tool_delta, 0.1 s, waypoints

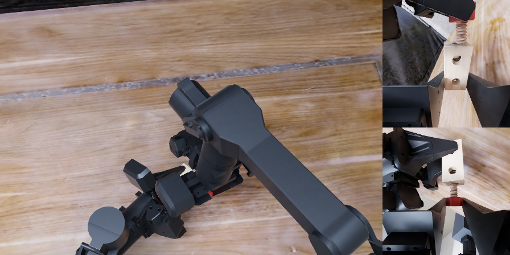R 23 630 128, -13 96 -26, 84 25 48, 21. L -22 676 178, 69 14 71, 34 80 -48, 25. Camera 766, -1 92 38, 100 1 0

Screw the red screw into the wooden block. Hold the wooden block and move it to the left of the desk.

R503499499500500500479 L500499500500500500475
